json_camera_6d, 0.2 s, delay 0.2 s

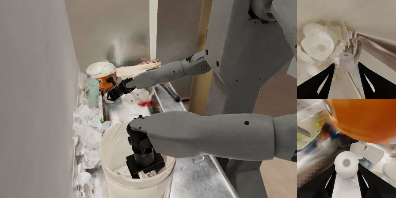R -245 -16 1446, -64 32 70, 55 -45 70, 49. L -4 251 747, 9 76 65, 91 -33 25, 62. Base. Camera 909, 0 -81 -58
{"right": {"position": [-0.245, -0.016, 1.446], "rotation": [-0.538, -0.835, -0.111, 0.554, -0.450, 0.701], "gripper": 0.049}, "left": {"position": [-0.004, 0.251, 0.747], "rotation": [-0.401, -0.568, 0.718, 0.911, -0.326, 0.251], "gripper": 0.062}, "base": [0.000, 0.000, 0.000]}

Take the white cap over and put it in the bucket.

{"right": {"position": [-0.204, -0.035, 1.376], "rotation": [-0.517, -0.851, -0.094, 0.418, -0.346, 0.840], "gripper": 0.008}, "left": {"position": [-0.032, 0.176, 0.695], "rotation": [-0.433, -0.713, 0.552, 0.892, -0.250, 0.377], "gripper": 0.064}, "base": [0.000, 0.000, 0.000]}
